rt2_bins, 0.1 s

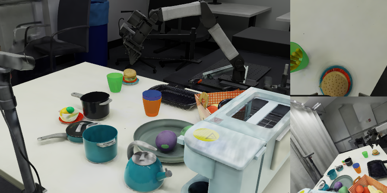R 334 -429 116, 37 -47 -80, -79 -62 0, 73. Camera 1520 576 614, -72 -56 -41, -62 79 0

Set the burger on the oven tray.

0 128 127 121 130 130 128 0
